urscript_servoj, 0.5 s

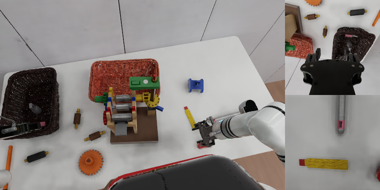R joints 2 110 -99 -116 -147 -98 -74, 256 -206 78, 20 19 -96, -97 -12 -22, 42. L joints -18 -53 89 117 -82 -86 137, 333 320 272, 36 -9 -93, -1 99 -10, 59. Camera 112 38 792, 44 -10 -89, -21 -98 0
servoj([0.0361, 1.9175, -1.7311, -2.0319, -2.5687, -1.7036, -1.2974]) # right
rq_move(72) # right
servoj([-0.3098, -0.9182, 1.5449, 2.0442, -1.4228, -1.4927, 2.3871]) # left
rq_move(0) # left

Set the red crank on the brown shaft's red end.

servoj([0.0661, 1.8802, -1.6490, -1.9248, -2.4526, -1.7470, -1.2160]) # right
rq_move(66) # right
servoj([-0.1562, -0.9489, 1.5403, 2.1392, -1.1617, -1.3870, 2.3476]) # left
